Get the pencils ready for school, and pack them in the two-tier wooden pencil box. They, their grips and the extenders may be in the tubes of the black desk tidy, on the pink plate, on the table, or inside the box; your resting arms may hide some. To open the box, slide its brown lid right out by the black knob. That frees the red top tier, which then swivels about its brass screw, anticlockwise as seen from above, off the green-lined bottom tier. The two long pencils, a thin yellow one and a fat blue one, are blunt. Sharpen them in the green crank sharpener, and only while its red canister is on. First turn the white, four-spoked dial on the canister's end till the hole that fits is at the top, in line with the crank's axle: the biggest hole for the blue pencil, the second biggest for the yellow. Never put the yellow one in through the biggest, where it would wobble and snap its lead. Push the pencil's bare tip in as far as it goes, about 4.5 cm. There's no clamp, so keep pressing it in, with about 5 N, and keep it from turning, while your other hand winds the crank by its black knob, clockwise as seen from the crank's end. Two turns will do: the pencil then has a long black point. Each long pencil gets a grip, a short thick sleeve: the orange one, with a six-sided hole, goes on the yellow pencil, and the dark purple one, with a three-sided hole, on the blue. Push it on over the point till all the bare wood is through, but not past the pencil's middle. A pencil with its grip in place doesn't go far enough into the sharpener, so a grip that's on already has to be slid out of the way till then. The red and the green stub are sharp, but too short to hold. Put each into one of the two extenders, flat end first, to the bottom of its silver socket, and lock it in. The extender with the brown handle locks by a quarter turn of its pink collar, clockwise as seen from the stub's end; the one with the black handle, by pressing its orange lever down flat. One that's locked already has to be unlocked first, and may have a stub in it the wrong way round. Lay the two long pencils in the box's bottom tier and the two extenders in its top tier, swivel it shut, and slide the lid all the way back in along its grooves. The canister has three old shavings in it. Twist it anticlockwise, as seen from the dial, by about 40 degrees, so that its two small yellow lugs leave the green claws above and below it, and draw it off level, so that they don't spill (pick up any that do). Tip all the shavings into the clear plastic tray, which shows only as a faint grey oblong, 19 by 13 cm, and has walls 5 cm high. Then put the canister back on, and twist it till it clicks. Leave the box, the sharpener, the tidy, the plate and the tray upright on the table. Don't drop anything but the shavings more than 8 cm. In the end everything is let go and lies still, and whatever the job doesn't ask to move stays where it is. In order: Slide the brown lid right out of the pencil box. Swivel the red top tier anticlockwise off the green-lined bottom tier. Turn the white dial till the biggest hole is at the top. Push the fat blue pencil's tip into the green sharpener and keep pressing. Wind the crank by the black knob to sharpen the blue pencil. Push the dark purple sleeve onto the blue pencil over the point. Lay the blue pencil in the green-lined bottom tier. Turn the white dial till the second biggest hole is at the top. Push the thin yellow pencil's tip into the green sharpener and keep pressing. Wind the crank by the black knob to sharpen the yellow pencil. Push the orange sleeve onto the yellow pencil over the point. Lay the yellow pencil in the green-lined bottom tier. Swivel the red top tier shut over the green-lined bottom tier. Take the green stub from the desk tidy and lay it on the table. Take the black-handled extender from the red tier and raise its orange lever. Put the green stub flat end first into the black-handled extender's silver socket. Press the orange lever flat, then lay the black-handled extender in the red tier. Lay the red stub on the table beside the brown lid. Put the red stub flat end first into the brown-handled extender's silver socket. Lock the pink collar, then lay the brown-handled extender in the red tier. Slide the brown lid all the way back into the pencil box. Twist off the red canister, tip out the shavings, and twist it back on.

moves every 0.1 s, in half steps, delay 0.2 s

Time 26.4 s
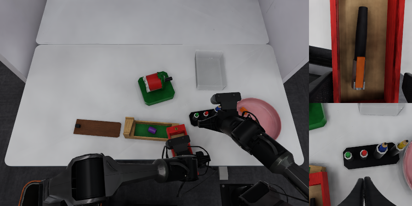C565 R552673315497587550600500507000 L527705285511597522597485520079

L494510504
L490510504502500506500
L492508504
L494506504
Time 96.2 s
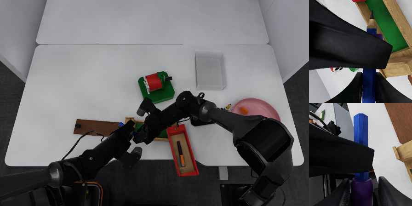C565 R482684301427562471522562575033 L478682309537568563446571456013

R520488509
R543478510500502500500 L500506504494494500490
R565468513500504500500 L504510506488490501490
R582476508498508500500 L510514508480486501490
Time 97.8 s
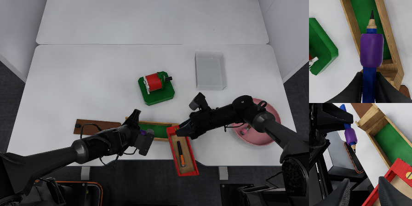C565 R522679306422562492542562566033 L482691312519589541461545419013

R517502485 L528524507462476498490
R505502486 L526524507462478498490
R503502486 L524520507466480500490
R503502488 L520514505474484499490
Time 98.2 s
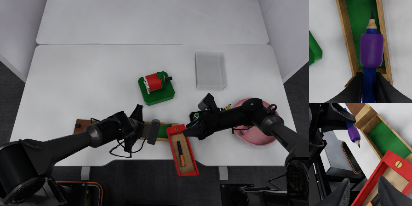C565 R526679306421562494544561566033 L485695313513596523475525407013

R503502488 L520512503478486497490
R502500490 L518510503480488497490
R502500494 L518510505478488497490
L516508505484490497490
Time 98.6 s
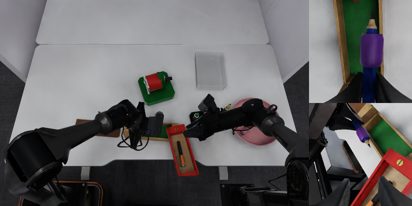C565 R526679304421561493543562566033 L487698314511599510485512402013

L514506503486492499490
L514506503488494499490
L514502503492496496490
L512500503496498496490
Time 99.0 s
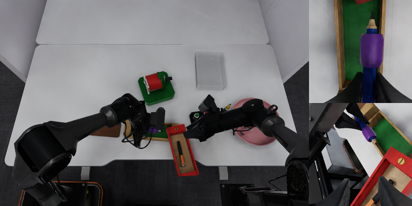C565 R526679304421561493542562566033 L489700314510599502490503401013

L510498502
L508498504
L508498504
L508498504
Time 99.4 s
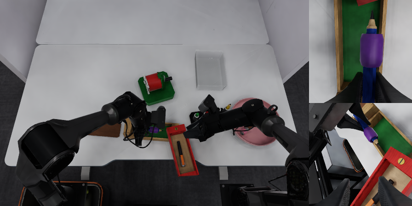C565 R526679304421561493542562566033 L489700314510599501492501400013

L506498502
L504500502
hold
hold
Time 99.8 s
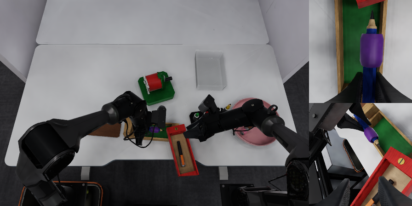C565 R526679304421561493542562566033 L490700315511599500491501400013

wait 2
L502508500
L502516500
L502530498500500504490
L502542498500500508490
L500548498500500510490
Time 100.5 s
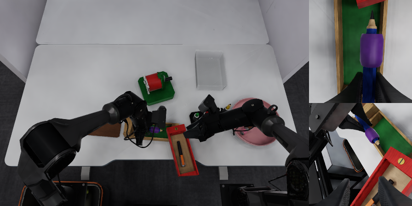C565 R526679304421561493542562566033 L490702315511599500491501400013

L502548498502500510490
L504538498502500508490
L506530498
L510520498
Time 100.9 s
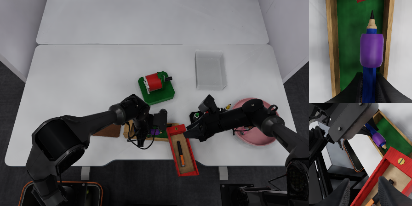C565 R526679304421561493542562566033 L490710315506600499492499400013

L514512499
L514510501504500496490
L512512501504500494490
L508516502502500492490
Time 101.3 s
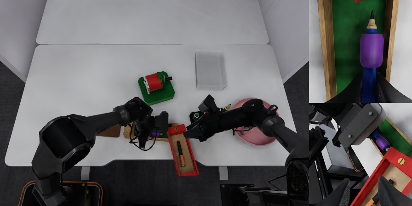C565 R526679304421561493542562566033 L491712315505600499492499400013

L504520496500500492490
L500522496500502492490
L498520496500500494490
L496518498500500494490
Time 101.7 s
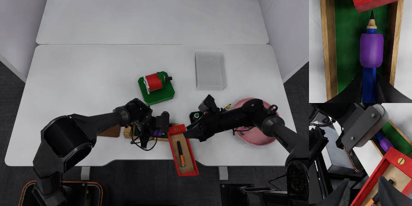C565 R526679304421561493542562566033 L493714315510600500492501400013

L496512498500500496514
L496508496500500498506
L496506496
L496506496
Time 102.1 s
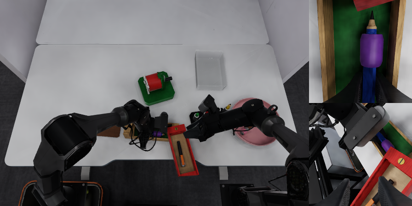C565 R526679304421561493542562566033 L493716315513599500492501400021

L496506496
L496504496
L496504496
L498502496
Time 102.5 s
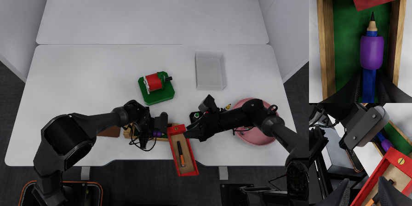C565 R526679304421561493542562566033 L493716315513599500492501400019

hold
hold
hold
hold
